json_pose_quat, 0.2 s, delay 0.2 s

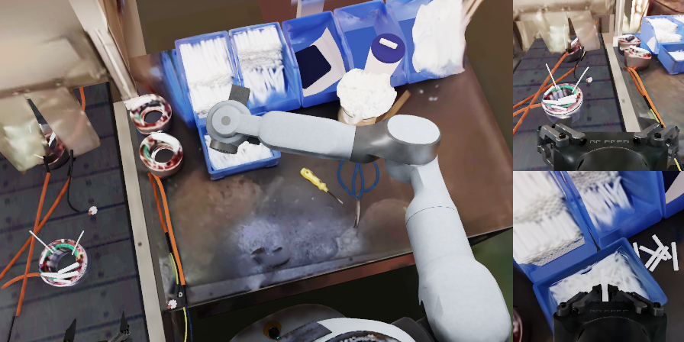R 594 -118 93, 27 -21 -94, -64 -77 -1, 9. L 304 348 167, 78 -21 -59, -27 -96 -2, 102. Camera 111 64 1253, 31 -14 -94, -42 -91 0
{"right": {"position": [0.594, -0.118, 0.093], "rotation": [0.052, 0.926, -0.337, 0.165], "gripper": 0.009}, "left": {"position": [0.304, 0.348, 0.167], "rotation": [0.054, 0.882, -0.124, 0.452], "gripper": 0.102}}

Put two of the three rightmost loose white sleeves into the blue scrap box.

{"right": {"position": [0.596, -0.110, 0.050], "rotation": [0.056, 0.925, -0.339, 0.165], "gripper": 0.000}}
